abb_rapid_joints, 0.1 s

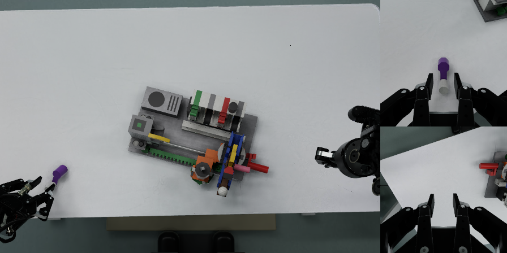R joints 137 -33 -78 101 3 35 -21, 311 -302 213, 4 -1 -100, 27 96 0, 35. L joints -62 73 43 -91 95 26 -14, 286 392 74, 56 -34 -76, -51 -86 1, 37. Camera 186 27 1243, 21 0 -98, -1 -100 0
T_ROB_R: MoveAbsJ [136.8,-32.6,-77.6,101.5,3.1,34.7,-20.6], vmax, fine, tool0;
T_ROB_R: g_MoveTo 35.4;
T_ROB_L: MoveAbsJ [-61.9,73.5,42.9,-90.8,94.7,25.7,-13.8], vmax, fine, tool0;
T_ROB_L: g_MoveTo 36.7;

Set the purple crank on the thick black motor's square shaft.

T_ROB_R: g_MoveTo 35.6;
T_ROB_L: MoveAbsJ [-64.5,73.9,42.6,-92.1,95.1,20.0,-13.1], vmax, fine, tool0;
T_ROB_L: g_MoveTo 44.3;
